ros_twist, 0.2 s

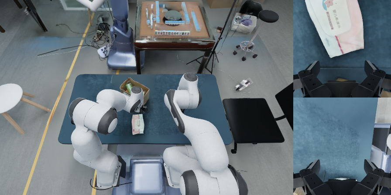R 327 -251 304, 0 1 -100, -100 -1 0, 85. L 411 34 71, 0 0 -100, 21 98 0, 85. Camera -149 -33 1235, 51 0 -86, -1 -100 0

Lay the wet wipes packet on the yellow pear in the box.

right_twist: {linear: {x: 0.000, y: 0.000, z: 0.000}, angular: {x: 0.00, y: 0.00, z: 0.00}}
right_gripper: {position: 0.085}
left_twist: {linear: {x: 0.017, y: -0.004, z: -0.105}, angular: {x: 0.00, y: 0.00, z: 0.00}}
left_gripper: {position: 0.085}
